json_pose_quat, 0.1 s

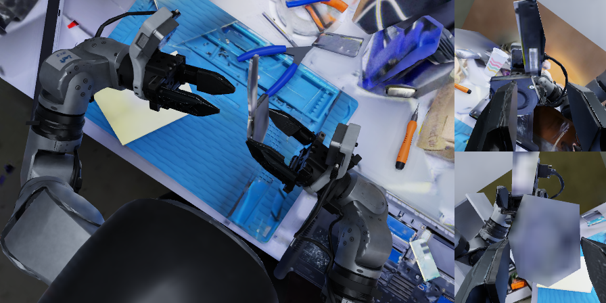R 229 34 195, 4 98 21, 87 7 -48, 58. L 221 99 242, 21 -96 21, -83 -6 56, 41. Camera 104 9 752, 13 9 -99, 55 -83 0
{"right": {"position": [0.229, 0.034, 0.195], "rotation": [0.665, -0.549, -0.302, -0.407], "gripper": 0.058}, "left": {"position": [0.221, 0.099, 0.242], "rotation": [0.645, 0.586, -0.230, 0.433], "gripper": 0.041}}

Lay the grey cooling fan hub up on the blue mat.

{"right": {"position": [0.225, 0.036, 0.194], "rotation": [0.672, -0.546, -0.298, -0.402], "gripper": 0.016}, "left": {"position": [0.222, 0.101, 0.244], "rotation": [0.647, 0.583, -0.229, 0.436], "gripper": 0.040}}
